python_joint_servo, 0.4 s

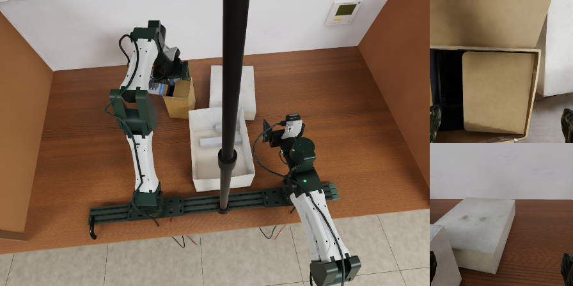R joints 6 0 0 -5 0 4, 240 -217 188, 99 12 -8, 12 -99 -5, 93. L joints -8 128 129 -80 16 -1, 461 136 195, 16 -30 -94, -17 -95 28, 93. Camera -190 34 890, 46 -3 -89, -9 -100 -2
right.servo_j([0.112, 0.005, -0.002, -0.086, -0.007, 0.061])
right.gripper.move(0.093)
left.servo_j([-0.147, 2.229, 2.254, -1.394, 0.283, -0.018])
left.gripper.move(0.093)

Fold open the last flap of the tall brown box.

left.servo_j([-0.156, 2.215, 2.200, -1.357, 0.278, -0.017])
